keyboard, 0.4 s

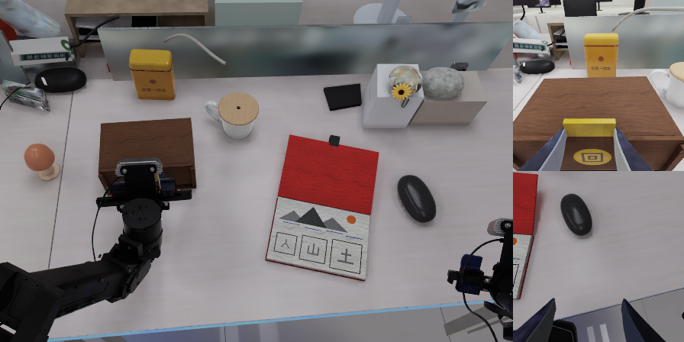R 430 696 232, 10 77 64, 99 0 -15, 59. L -166 757 434, -13 19 97, 99 2 13, 44. Camera 865, 6 86 50, 100 -7 0

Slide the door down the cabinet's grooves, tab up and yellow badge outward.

L> f8 s1 x44
